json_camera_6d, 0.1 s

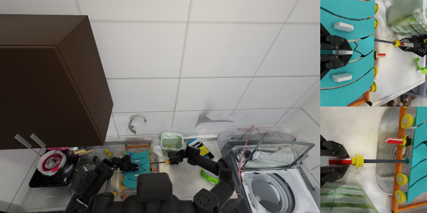R 97 510 1331, -44 56 70, -8 -80 59, 17. L -196 534 1245, 69 45 56, 9 72 -69, 8. Camera 1352, 3 -70 -72
{"right": {"position": [0.097, 0.510, 1.331], "rotation": [-0.892, -0.204, -0.402, -0.082, -0.804, 0.588], "gripper": 0.017}, "left": {"position": [-0.196, 0.534, 1.245], "rotation": [0.715, -0.529, -0.457, 0.092, 0.720, -0.688], "gripper": 0.008}}

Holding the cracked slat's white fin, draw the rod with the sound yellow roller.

{"right": {"position": [0.116, 0.511, 1.333], "rotation": [-0.895, -0.201, -0.397, -0.081, -0.804, 0.589], "gripper": 0.000}, "left": {"position": [-0.196, 0.534, 1.245], "rotation": [0.715, -0.529, -0.456, 0.093, 0.719, -0.689], "gripper": 0.000}}
